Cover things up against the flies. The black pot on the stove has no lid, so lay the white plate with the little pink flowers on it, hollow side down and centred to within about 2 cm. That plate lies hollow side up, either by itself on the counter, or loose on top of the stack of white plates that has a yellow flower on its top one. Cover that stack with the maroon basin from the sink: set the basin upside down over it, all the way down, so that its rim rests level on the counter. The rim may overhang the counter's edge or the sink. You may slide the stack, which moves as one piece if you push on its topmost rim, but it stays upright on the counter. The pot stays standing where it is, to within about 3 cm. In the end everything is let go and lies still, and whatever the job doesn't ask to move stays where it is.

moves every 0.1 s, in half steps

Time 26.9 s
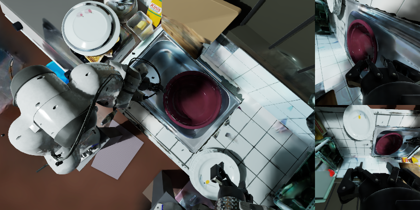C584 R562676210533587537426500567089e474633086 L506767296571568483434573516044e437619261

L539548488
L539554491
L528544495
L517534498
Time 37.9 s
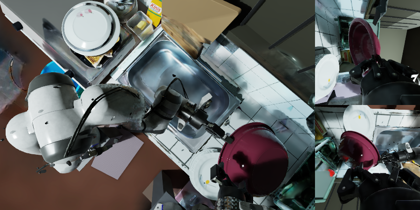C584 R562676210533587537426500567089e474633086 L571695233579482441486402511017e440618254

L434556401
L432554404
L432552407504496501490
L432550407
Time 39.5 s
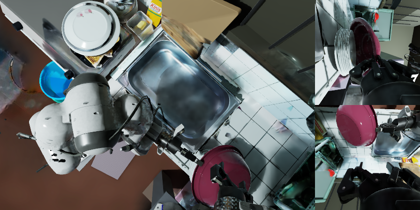C584 R562676210533587537426500567089e474633086 L550734205582485445488401509017e456631258

L483564499502510501490
L479572501505510504490
L481574497510508513514
L481576495516508521512
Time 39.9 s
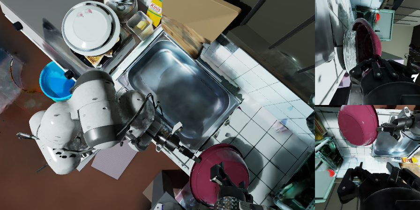C584 R562676210533587537426500567089e474633086 L548740207582486444489401509021e459635260

L486572488521508528535
L490562487524508530527
L498552483526508532531
L504548483526506535522
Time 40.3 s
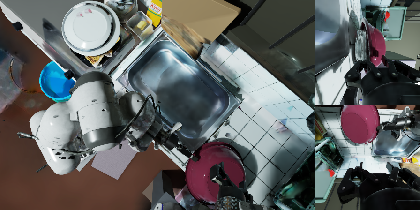C584 R562676210533587537426500567089e474633086 L546749207582502442501400498056e458633259

L507544480525504536524
L507540480523504538515
L507538480523504538523
L507540482523504538517
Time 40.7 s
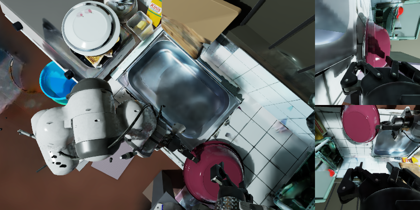C584 R562676210533587537426500567089e474633086 L548755206579521443516402487083e457630253

L498532493522502536509
L487524503522500534500
L477516509522500534500
L469510516520500532500
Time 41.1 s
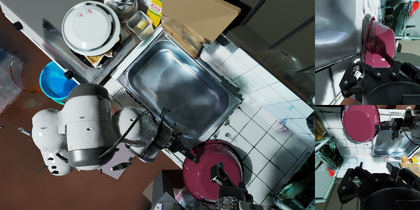C584 R562676210533587537426500567089e474633086 L547759206576535445528406478088e455627249

L465502517517500527500
L459494521513500522500
L463496513510502516500
L468498507507502514500
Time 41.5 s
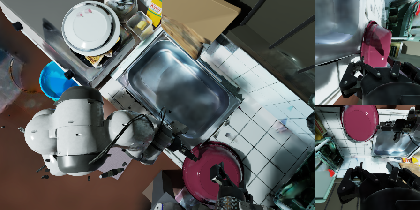C584 R562676210533587537426500567089e474633086 L545758209573544448535410473088e451623247

L475502502505502512500
L477506499504504511500
L478508498504504511500
L478508498504504511500
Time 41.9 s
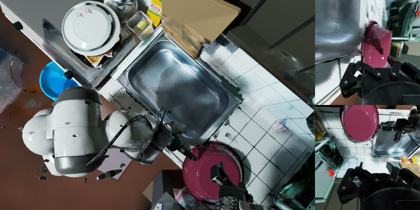C584 R562676210533587537426500567089e474633086 L543758209572546448537411473088e450622246

L484506497504504508500
L488500498
L494500501
hold
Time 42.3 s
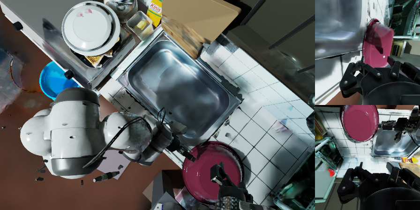C584 R562676210533587537426500567089e474633086 L542759209570549448539413471088e449621245

hold
L487486513502498501500
L472468524502498504500
L462440533505498507500
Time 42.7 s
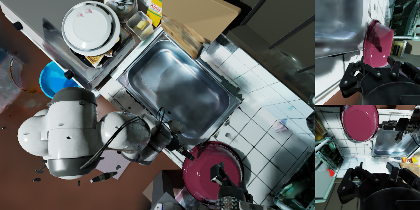C584 R562676210533587537426500567089e474633086 L540758210569550448540413471088e448621245

L455416535506498508500
L453390534509500510500
L450374531509500510500
L450366529511500512500
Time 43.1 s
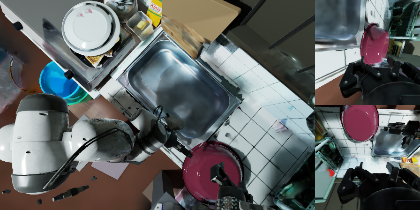C584 R562676210533587537426500567089e474633086 L535747216566556450546417467088e434612240

L446364528509498510500
L457402517508498506500
L469440506
L478476495
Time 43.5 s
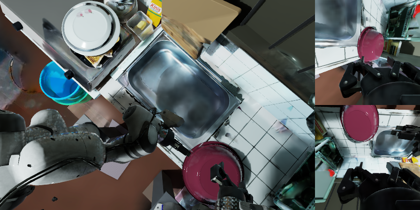C584 R562676210533587537426500567089e474633086 L529729221564561454549421463088e413607229

L488498490
L496506486
L502506486
L503504487
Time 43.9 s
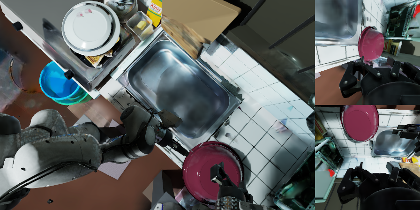C584 R562676210533587537426500567089e474633086 L528729221564562454550421463088e411606228

L505504488
L504504493
L505502497
L507500498
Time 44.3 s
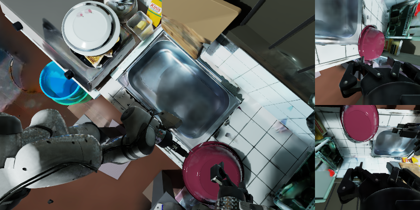C584 R562676210533587537426500567089e474633086 L528730219563562454550422463088e411606229

L507498501
L507496501
L504498501
hold
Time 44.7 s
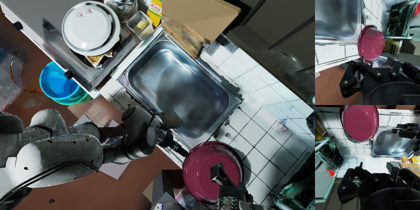C584 R562676210533587537426500567089e474633086 L528730219563562453550421463088e412607229

hold
hold
hold
hold
hold
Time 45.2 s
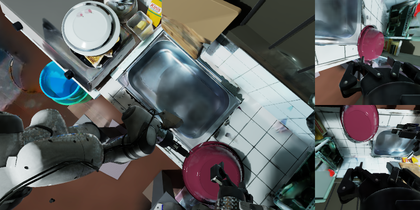C584 R562676210533587537426500567089e474633086 L529730219564561453550421464088e412607229

hold
hold
hold
hold
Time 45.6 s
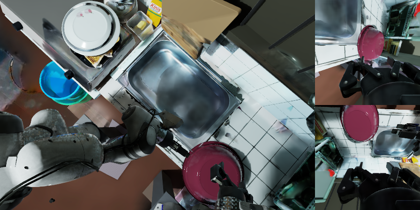C584 R562676210533587537426500567089e474633086 L529729219564561453550421464088e412607229

hold
hold
hold
hold
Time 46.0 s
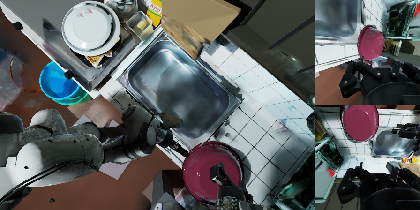C584 R562676210533587537426500567089e474633086 L529729219564561453550421464088e412607229

hold
hold
hold
hold
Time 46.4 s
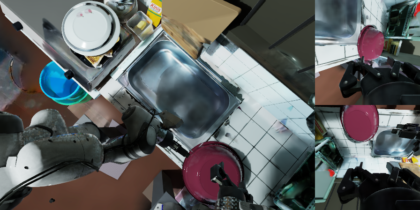C584 R562676210533587537426500567089e474633086 L529729219564561453550421464088e412607229

done
